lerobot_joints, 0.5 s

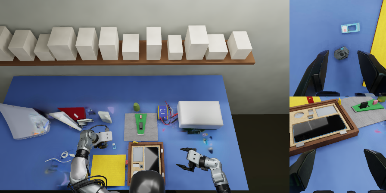R joints -4 -64 -1 -11 38 5 64, 226 -156 94, 26 82 -50, 95 -31 -1, 75. L joints -75 75 -76 31 -29 3 -71, 297 254 41, 3 -35 -94, -98 -17 3, 43. Camera 49 15 1095, 46 2 -89, 4 -100 -1
{"right_j1.pos": -4.0, "right_j2.pos": -64.4, "right_j3.pos": -1.1, "right_j4.pos": -11.3, "right_j5.pos": 37.6, "right_j6.pos": 5.4, "right_j7.pos": 64.2, "right_grip.pos": 91, "left_j1.pos": -75.3, "left_j2.pos": 75.2, "left_j3.pos": -75.9, "left_j4.pos": 30.8, "left_j5.pos": -29.3, "left_j6.pos": 3.3, "left_j7.pos": -71.4, "left_grip.pos": 53}

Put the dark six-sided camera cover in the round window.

{"right_j1.pos": -4.0, "right_j2.pos": -64.4, "right_j3.pos": -1.1, "right_j4.pos": -11.3, "right_j5.pos": 37.6, "right_j6.pos": 5.4, "right_j7.pos": 64.2, "right_grip.pos": 92, "left_j1.pos": -75.1, "left_j2.pos": 75.6, "left_j3.pos": -76.2, "left_j4.pos": 31.4, "left_j5.pos": -28.9, "left_j6.pos": 2.5, "left_j7.pos": -70.7, "left_grip.pos": 53}
